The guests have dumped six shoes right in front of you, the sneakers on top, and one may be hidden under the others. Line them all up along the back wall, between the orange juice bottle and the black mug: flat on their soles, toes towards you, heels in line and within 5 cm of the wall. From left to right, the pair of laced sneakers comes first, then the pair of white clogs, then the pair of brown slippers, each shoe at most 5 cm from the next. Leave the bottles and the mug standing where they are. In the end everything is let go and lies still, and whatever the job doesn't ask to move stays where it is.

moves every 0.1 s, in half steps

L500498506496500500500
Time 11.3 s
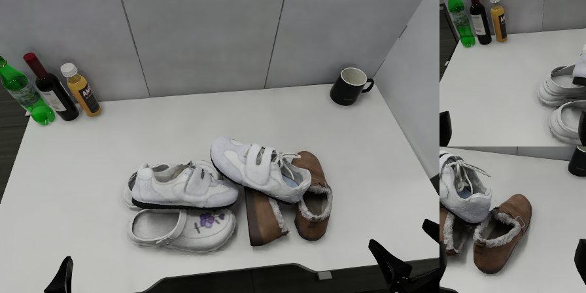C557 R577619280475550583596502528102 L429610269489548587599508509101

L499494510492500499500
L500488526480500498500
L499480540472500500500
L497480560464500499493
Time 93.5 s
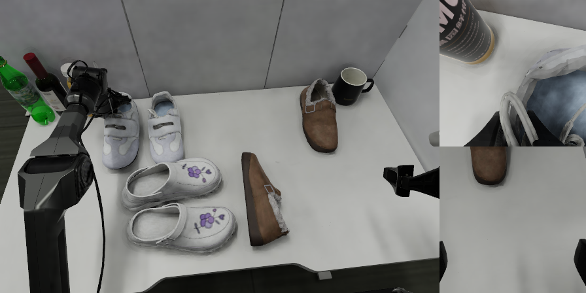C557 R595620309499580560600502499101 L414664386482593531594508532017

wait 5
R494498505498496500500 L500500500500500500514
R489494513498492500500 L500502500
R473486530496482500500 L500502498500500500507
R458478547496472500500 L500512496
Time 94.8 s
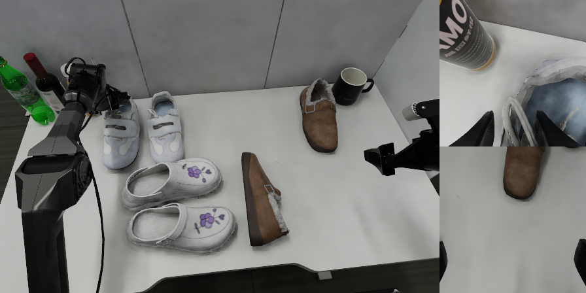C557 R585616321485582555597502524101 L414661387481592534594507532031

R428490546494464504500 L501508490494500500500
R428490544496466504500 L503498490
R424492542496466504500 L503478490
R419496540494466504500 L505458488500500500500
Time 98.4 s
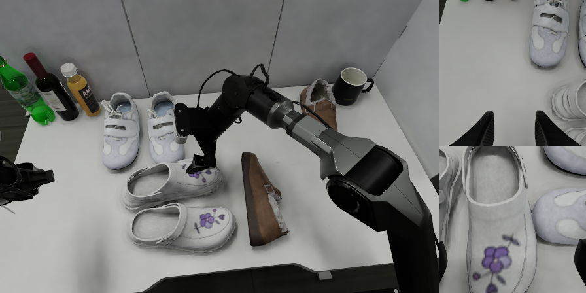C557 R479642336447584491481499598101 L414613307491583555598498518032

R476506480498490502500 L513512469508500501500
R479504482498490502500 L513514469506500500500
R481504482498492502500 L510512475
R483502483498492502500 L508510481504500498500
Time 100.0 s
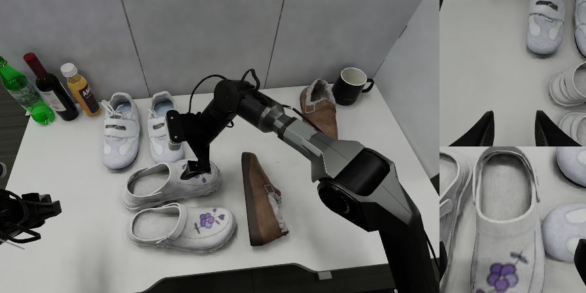C557 R475643333446583487475499597101 L417617297491580559598498518032

hold
hold
R494508500
R488516497
R475534492498500498500
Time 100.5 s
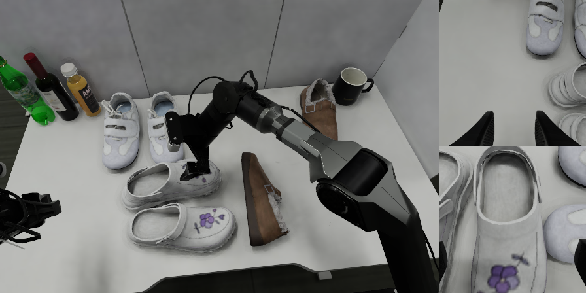C557 R474645332447584486474500597101 L417617297491580559598498518032

R465548489
R459556489
R458556493500502500500
R462550497
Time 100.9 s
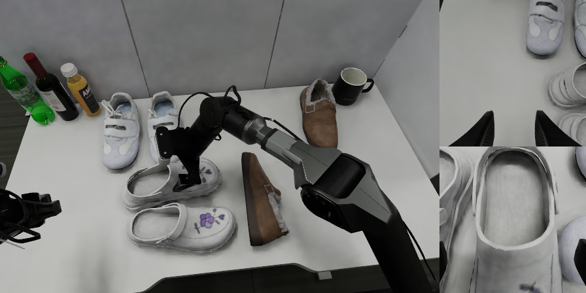C557 R468654329449584484472501596101 L417617297491580559598498518032

R464544499
R468538499
R470532500
R478522502
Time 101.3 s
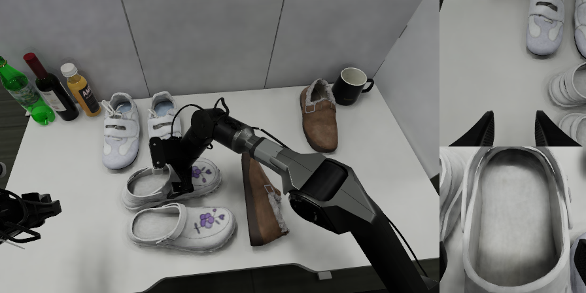C557 R464661328449584484472501596101 L417617297491580559598498518032

R484514505
R490506505
R493500507
R495498508
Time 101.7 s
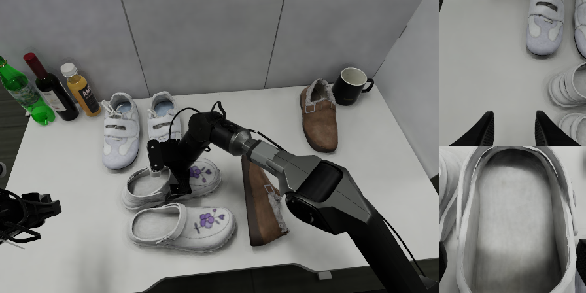C557 R463663328449584484472501596101 L417617297491580559598498518032

R496498506
R496498506500504502460
R496500506500504502460
R498500504500504500460
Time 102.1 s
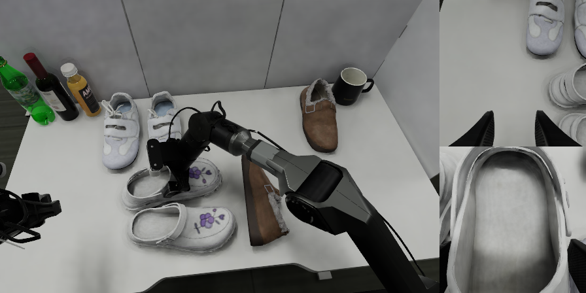C557 R462662328448584485473501596088 L417617297491580559598498518032

R498502504500502500460
R500500504500502500460
R500490502
R500478500
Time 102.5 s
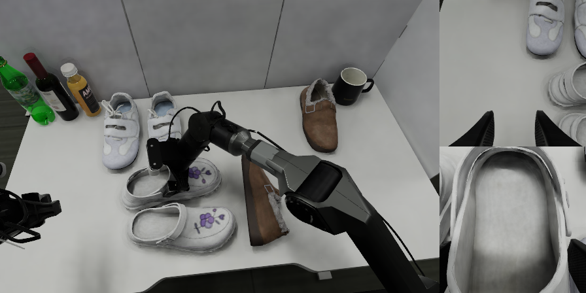C557 R462662329448584485474501597088 L417617297491580559598498518032

R502452500
R502426498
R502420498504498502490
R502426498506500504490
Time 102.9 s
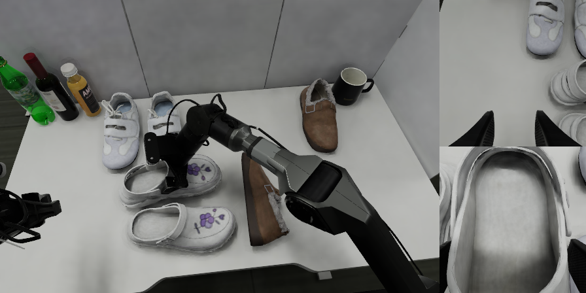C557 R462656328448584484475503597088 L417617297491580559598498518032

R502446500506500504490
R502460500
R502470500
R504474500
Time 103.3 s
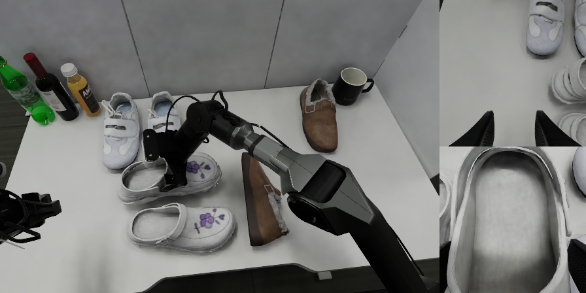C557 R462654328447584485476502597088 L417617297491580559598498518032

R502474500
R502474500
R502476500
R502484500
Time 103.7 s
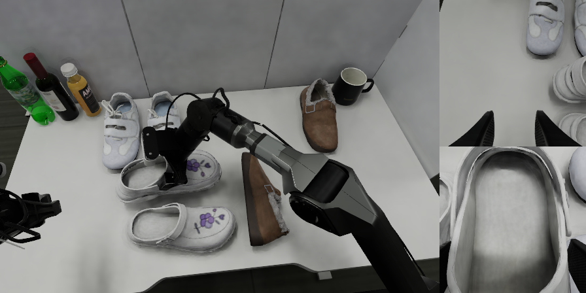C557 R462651329447584486475500597088 L417617297491580559598498518032

R500492500
hold
hold
hold
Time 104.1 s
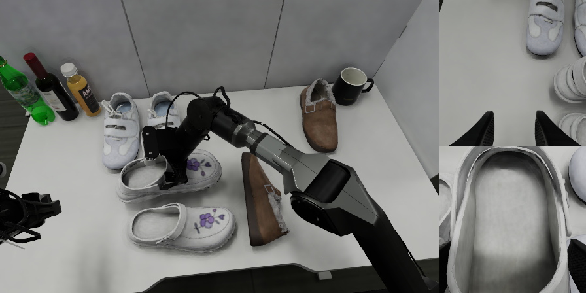C557 R462650328447584486475500597088 L417617297491580559598498518032

hold
hold
hold
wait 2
R504500504500504498490
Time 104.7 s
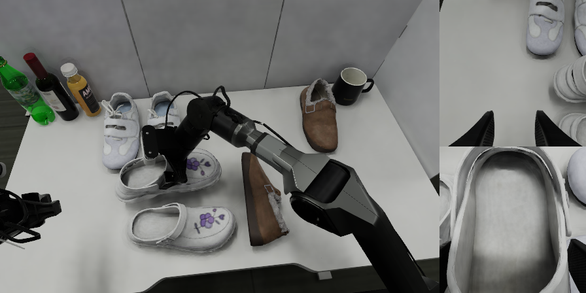C557 R462650329447584486475500597088 L417617297491580559598498518032

R505498508500508498490
R509490517500518496490
R512482525502528496490
R517470538504538496490
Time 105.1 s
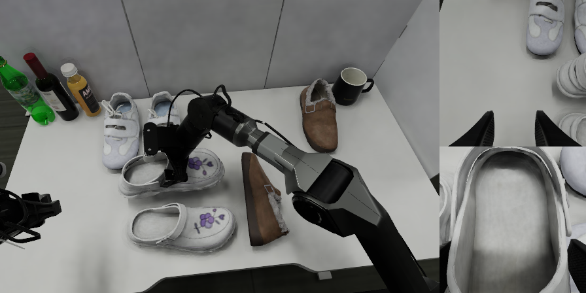C557 R464649331449585491484501599088 L417617297491580559598498518032

R518462546506544498490
R522458550508548501490
R524456550508550503490
R526454550508550505490
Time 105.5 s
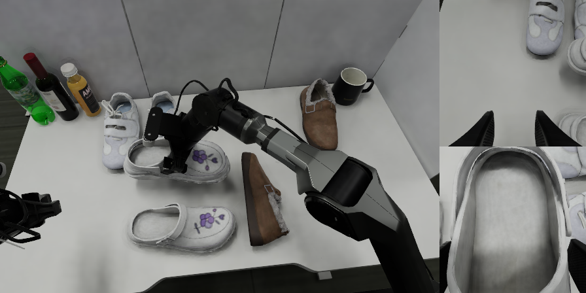C557 R468643337450586507509498600088 L417617297491580559598498518032

R526452550508550505490
R526454552507548507490
R524458552507548507490
R524464554505548506490
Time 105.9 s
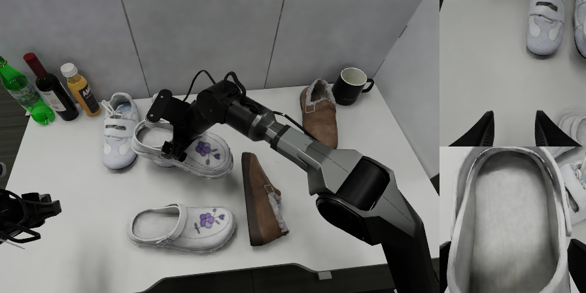C557 R472637344453585522535496594088 L417617297491580559598498518032

R524468556504550504490
R525470558504550506490
R525470560505550506490
R529486559504548506490
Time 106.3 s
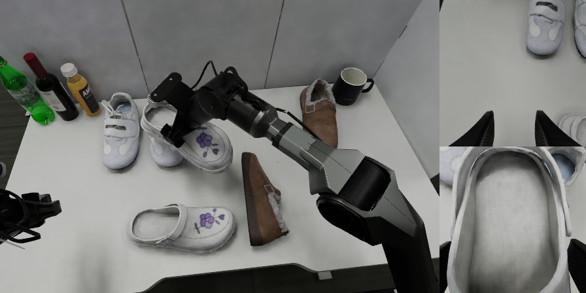C557 R476632351458584535559495581088 L417617297491580559598498518032

R533496561506550504490
R535508561506550504490
R537516563508550505490
R537522563510548505490
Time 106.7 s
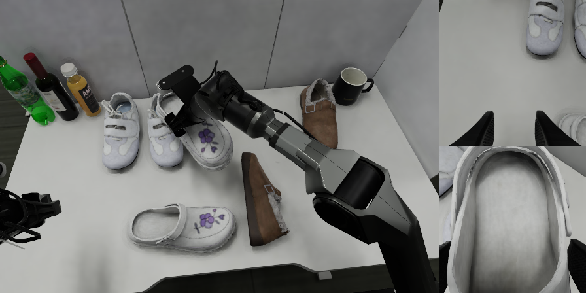C557 R481634358469583546579495562088 L417617297491580559598498518032

R533524565511546507490
R529534563511546509490
R527542560511546509490
R525548558511546511490
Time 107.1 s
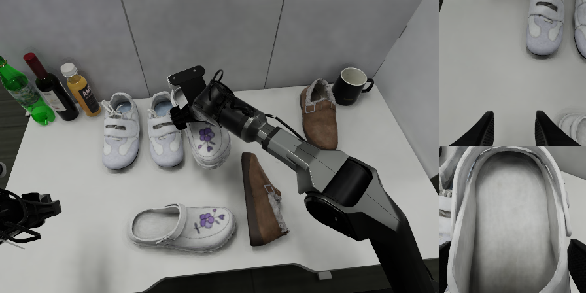C557 R486640366480580556592496539088 L417617297491580559598498518032

R525550558511546511490
R522550554513542513490
R518548552513536513490
R513550543513526511490
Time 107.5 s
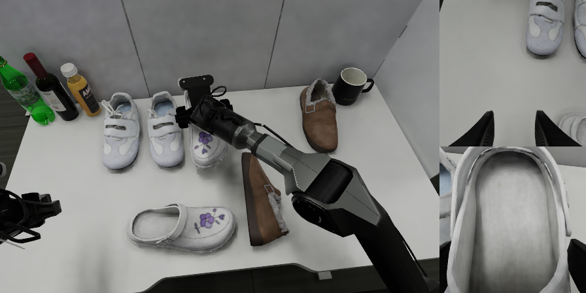C557 R489650372490577563599500516088 L417617297491580559598498518032

R507548535511518507490
R506536527510510505490
R504532524506504502490
R502530522
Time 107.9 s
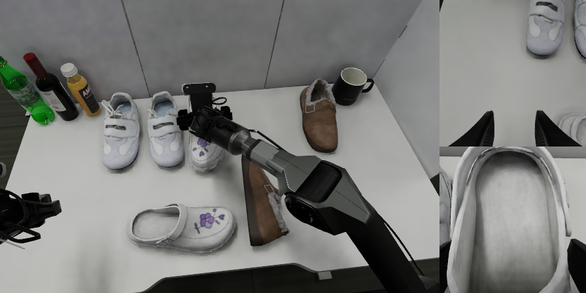C557 R489657374492575565600502509088 L417617297491580559598498518032

R502528522
R502522520
R503508518506498498490
R505512518506498498490
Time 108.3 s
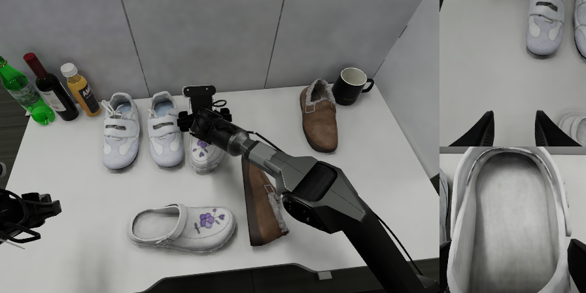C557 R489659375492575566600503509088 L417617297491580559598498518032

R504518520
R504522520
R506524521
R507524517
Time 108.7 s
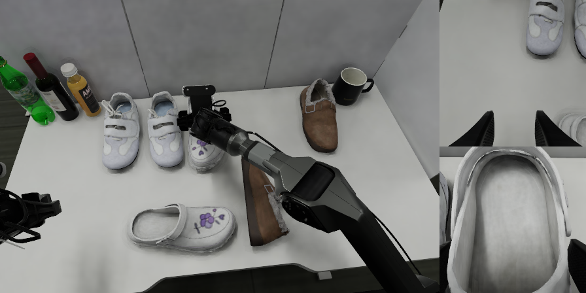C557 R489660377491574566600503509088 L417617297491580559598498518032

R507526515
R507522513
R507520513
R507520511
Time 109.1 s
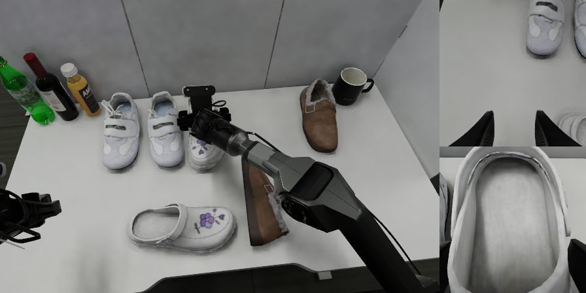C557 R489660377491574567600504509088 L417617297491580559598498518032

R507520511
R507520511
R507518509
R507514507
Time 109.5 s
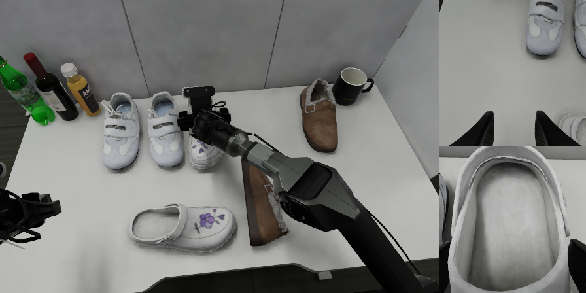C557 R488662378491573567599503511087 L417617297491580559598498518032

R508508503
R508506501
R506504498
R504504498
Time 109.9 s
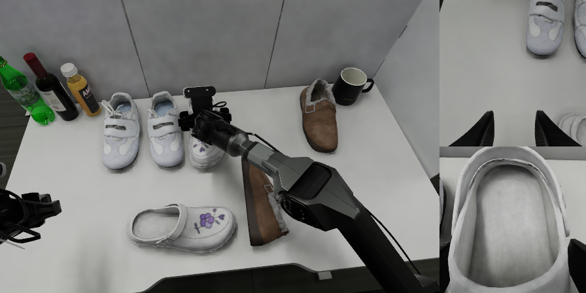C557 R489662379491573568599503510087 L417617297491580559598498518032

R504504498
R504504498
R502504498
R502502498
R502502498
R502502498498500500460
R502502498498500500460
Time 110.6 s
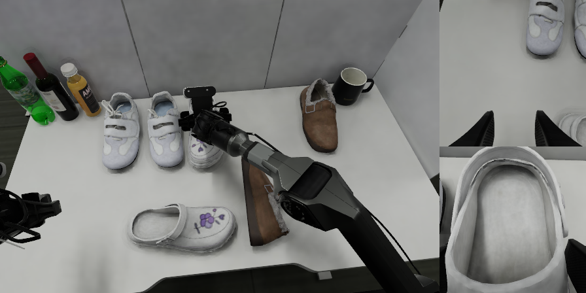C557 R489662379491573568599503510084 L417617297491580559598498518032

R502502498498500500460
hold
R502504498498502500518
R502508496498502500518
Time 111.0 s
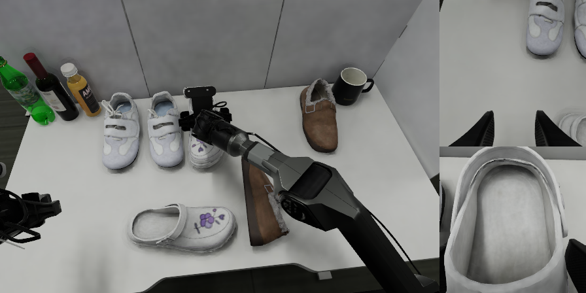C557 R490663379492573567599502510093 L417617297491580559598498518032

R502508496498502500516
R496502498
R491486493
R491476487
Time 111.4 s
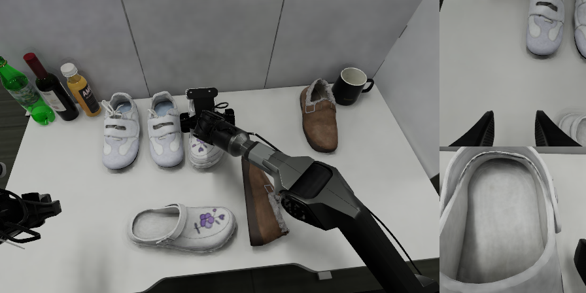C557 R491664378493574566600501509101 L417617297491580559598498518032

R492454475
R495432465
R505402462500504506500
R513380463499510508500
